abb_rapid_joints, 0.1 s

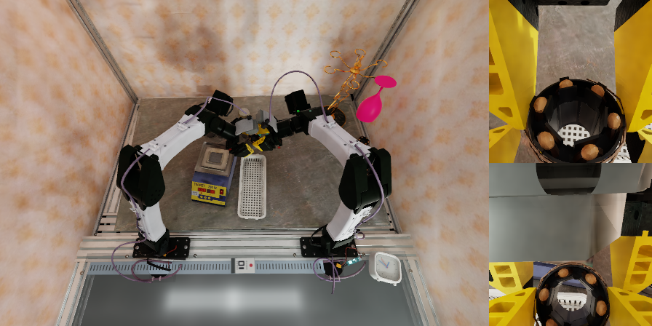R joints 18 103 84 -42 -57 -55, 343 -40 212, -2 88 -47, 100 1 -2, 49. L joints -27 109 94 -44 40 47, 343 -19 187, 1 -75 -66, -100 -2 0, 77. Camera -115 3 852, 49 0 -87, 0 -100 0
T_ROB_R: MoveAbsJ [18.5,102.8,84.0,-41.9,-57.3,-54.6], vmax, fine, tool0;
T_ROB_R: g_MoveTo 48.8;
T_ROB_L: MoveAbsJ [-27.0,108.9,93.6,-44.3,40.0,47.1], vmax, fine, tool0;
T_ROB_L: g_MoveTo 76.9;

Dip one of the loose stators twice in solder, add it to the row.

T_ROB_R: g_MoveTo 5.2;
T_ROB_L: MoveAbsJ [-27.0,108.8,93.6,-43.9,40.3,46.8], vmax, fine, tool0;
T_ROB_L: g_MoveTo 37.3;
